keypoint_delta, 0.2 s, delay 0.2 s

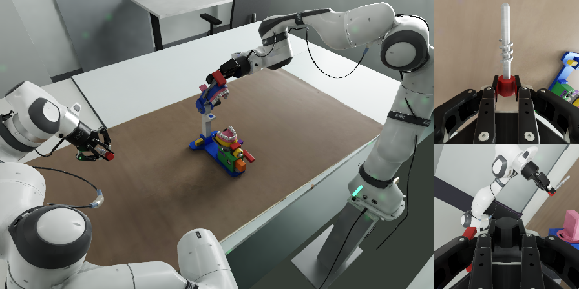R -21 510 853, -78 0 -62, -32 86 39, 29. L -389 701 652, 44 89 12, 55 -37 75, 26. Camera 868, 0 70 71, 100 0 0

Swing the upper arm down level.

R513506481489528513505475495 L527468521509491490543475527
